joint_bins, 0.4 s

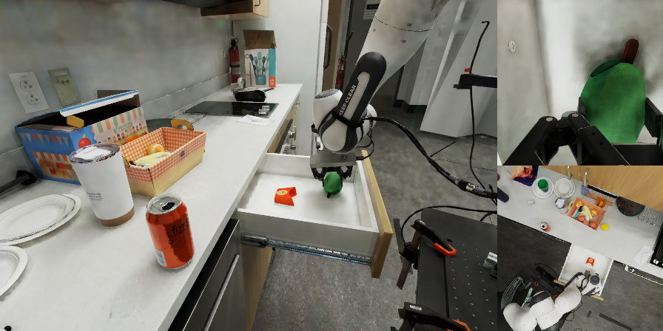R joints -16 37 -13 -122 -14 157 59, 469 -301 60, -12 -19 -97, 95 27 -17, 59. Camera 294 497 543, 50 -73 -46, -84 -55 -4

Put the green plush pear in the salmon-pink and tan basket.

129 117 128 124 127 120 128 54
